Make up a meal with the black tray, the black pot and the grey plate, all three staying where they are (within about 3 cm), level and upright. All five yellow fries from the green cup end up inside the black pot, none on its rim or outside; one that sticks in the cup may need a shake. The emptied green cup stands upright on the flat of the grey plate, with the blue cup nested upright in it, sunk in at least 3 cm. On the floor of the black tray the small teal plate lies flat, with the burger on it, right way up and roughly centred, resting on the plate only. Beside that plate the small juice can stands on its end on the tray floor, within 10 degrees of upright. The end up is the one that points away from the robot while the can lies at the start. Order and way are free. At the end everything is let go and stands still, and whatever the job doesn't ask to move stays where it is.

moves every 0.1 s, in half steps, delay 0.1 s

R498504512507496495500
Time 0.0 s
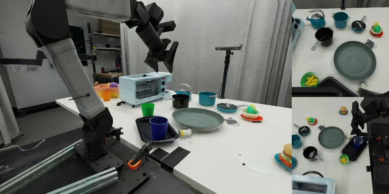C515 R518514405555564554569501428074

R496510523512494489500
R487528534518488484500
R475550542521484484500
R466564550523478482500
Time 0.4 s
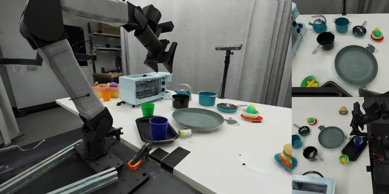C515 R518516407557557559571501430074

R465564554525476482500
R470548551525480482500
R472544549527480481500
R470544548527480481500
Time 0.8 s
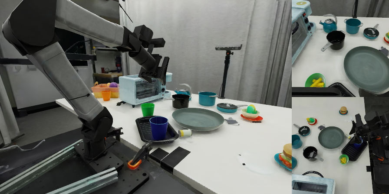C515 R511528413554549569578502438074

R464552546525480482500
R460560542523480482500
R461560540523480482500
R462560539521480484500
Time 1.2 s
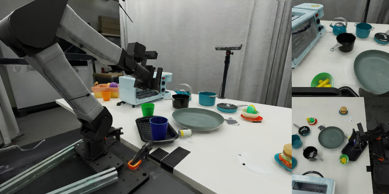C515 R505539418549538578584502446074

R476542532516484487500
R478534526515486489500
R481526523515488489500
R477534518511488491500
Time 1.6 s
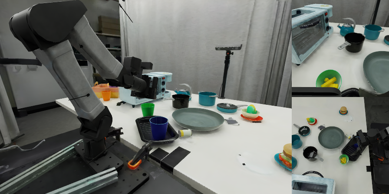C515 R501547422545531584588502452074

R480534509505490494500
R482528506502492494500
R482522506504492495500
R481528505501492496500
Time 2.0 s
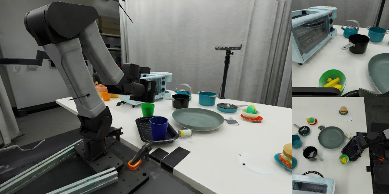C515 R499551425543526586589501455074

R480536499498494499500
R481536497498494499500
R483532496498494499500
R484532497498494499500
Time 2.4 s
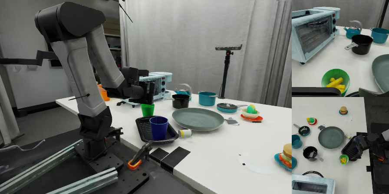C515 R498553426541524588590501457074

R483528496498494499500
R483524496497494497500
R485520493496496499500
R488518493
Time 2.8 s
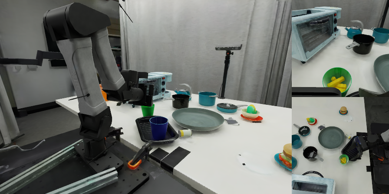C515 R497555426540523589591501458074

R489522491494498501500
R489522491494496501500
R491524489494496501500
R491522489493498502500
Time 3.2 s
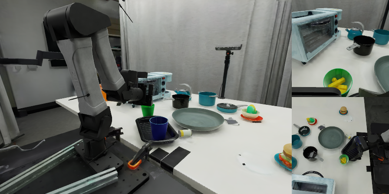C515 R497555426540522589591500459074

R492516494
R497506497
R498504499
R498504499
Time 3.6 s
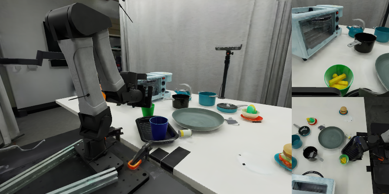C515 R496557426539524589592500460074

R500504497
R500504497
R498504499
hold
R498504499
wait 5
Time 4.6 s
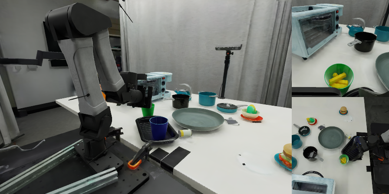C515 R496557425539525589592500460074

R505502509504500498500
R509506520507500495500
R511526530507500495500
R513526537508498494500
R515510538512498492500
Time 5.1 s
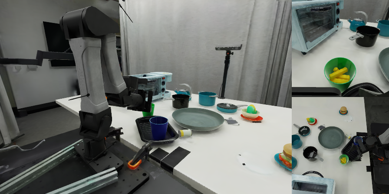C515 R495565426537530588592500461074

R521488546516500490500
R525470555520500488500
R525470555519500490500
R521478544515500492500
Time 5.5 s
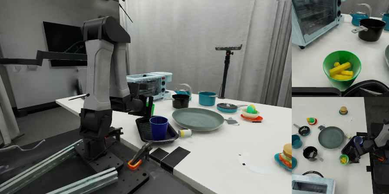C515 R496571429536531588592500462074

R519482534514500493500
R517484533511500493500
R517484533511500493500
R519484534511500493500
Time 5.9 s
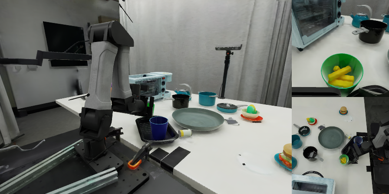C515 R497572432537530588592500462074

R516486531509500495500
R514484524509500495500
R512482520509500495500
R510482519509500495500
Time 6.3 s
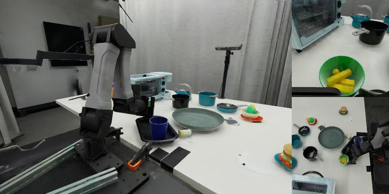C515 R498573434537529588592500462074

R512482517509502495500
R512480517509502495500
R510480516508502496500
R508482515508500496500
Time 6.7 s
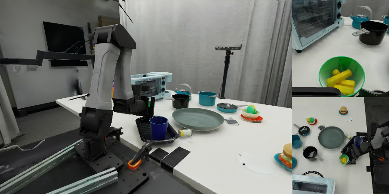C515 R498573435537528589592500462074

R505486509505500497500
R503492505
hold
hold
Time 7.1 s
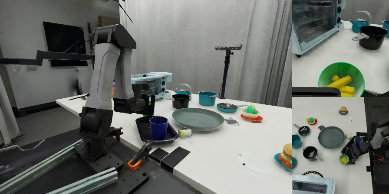C515 R499571437537525589592499462074

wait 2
R500502500500500500495
R500502500500500500495
R500502500500500500492
R498502499500500500492
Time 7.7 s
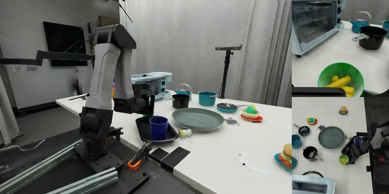C515 R499571437537524590592499462068

R500502497499500502495
R498502499499500502492
R500502497499500502495
R500502497499500502495
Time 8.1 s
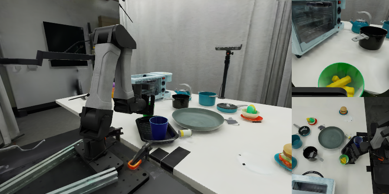C515 R499571437537524590592499462067

R495498493493500505506
R492496488488500508500
R492472488486504523500
R494450492489508532500
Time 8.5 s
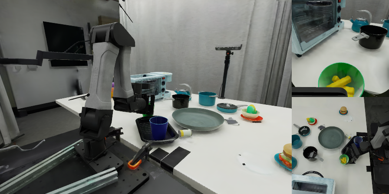C515 R499570436537526589592499462067

R500422500496512546500
R503414503498516553500
R509430508497516560500
R513446513497516563500
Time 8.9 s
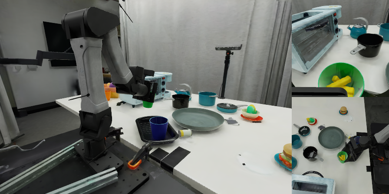C515 R501551440538528588589514457067

R518474525496514564500
R523486535497514563500
R515500528497510550500
R520516535496510549500
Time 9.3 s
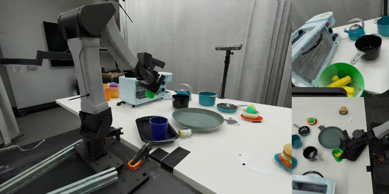C515 R506541445537533587581534452067

R528522542497510550500
R532518545500510544500
R540510549503512544500
R539508553503512547500
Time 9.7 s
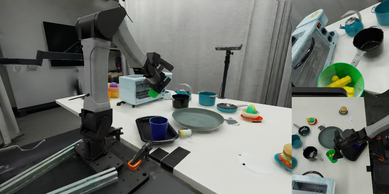C515 R511543453534541584570549448067

R534506549502510541500
R537508552503510544500
R537512552501510545500
R536514548501510543500
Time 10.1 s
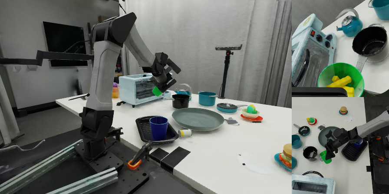C515 R520543464531546584556562445067

R538514548501512545500
R537514549499512548500
R534512547500510544500
R538512548501512545500
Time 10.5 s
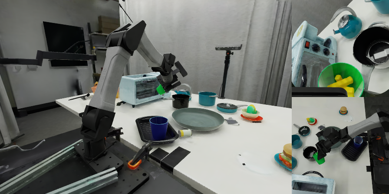C515 R528543474527549583541572444067

R537516546500512550500
R532516543500510544500
R530516536500512550500
R524514528499512554500
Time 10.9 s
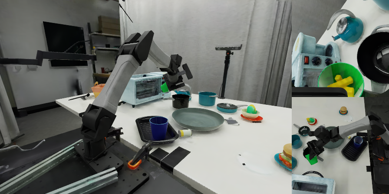C515 R535543483523551583525579444067

R522510521502514559500
R519510508503516562500
R511512496501516564500
R508512494500516565500
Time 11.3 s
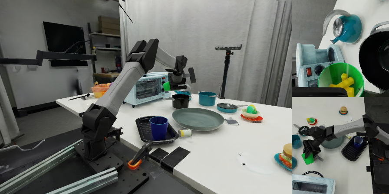C515 R540543488516553583503584446067

R506506492502516567500
R506502492502516567500
R509496492503516565500
R512494492503516565500
